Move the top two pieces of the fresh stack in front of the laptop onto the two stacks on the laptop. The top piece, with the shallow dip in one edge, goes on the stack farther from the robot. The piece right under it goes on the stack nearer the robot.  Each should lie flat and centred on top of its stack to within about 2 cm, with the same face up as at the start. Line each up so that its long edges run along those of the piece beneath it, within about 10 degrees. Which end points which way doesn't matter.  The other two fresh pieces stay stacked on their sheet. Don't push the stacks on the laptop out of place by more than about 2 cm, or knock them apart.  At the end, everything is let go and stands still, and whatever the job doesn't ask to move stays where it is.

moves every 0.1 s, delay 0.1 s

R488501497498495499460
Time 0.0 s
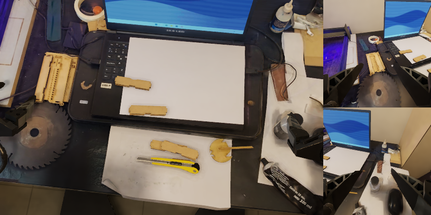C570 R577662307489558581599498515082e555648185 L428664319533560573592497461083e425649198

R476501495496489497460
R461504491494483495462
R451507489493479494481
R448512488492477493492
R449514488492476493500
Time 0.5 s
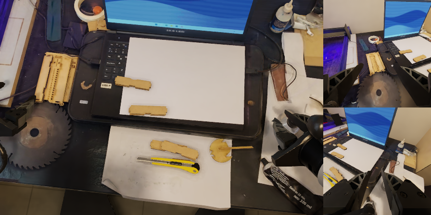C570 R560664304473566570591494541030e564645184 L428664319533560573592497461083e425649198

R450518487492476494500
R452519489493477494500
R453523489492477494500
R454526490492477494500
R458529491492477494500e517501541
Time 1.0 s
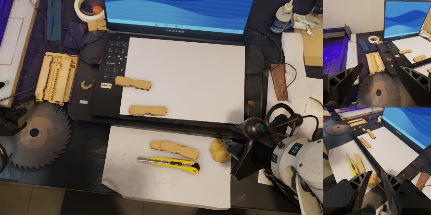C570 R534674298457579543564494576029e581640194 L428664319533560573592497461083e425649198

R460532491492477493500e510504545
R467529494494481495500
R474526495495484496500
R484519497497489497500
R490512499498493498500
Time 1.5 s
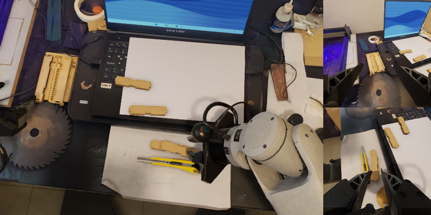C570 R517689294454587517534499594029e585641212 L428664319533560573592497461083e425649198

R496506500499497499500
R499501501
hold
hold
R501505500
R502510498
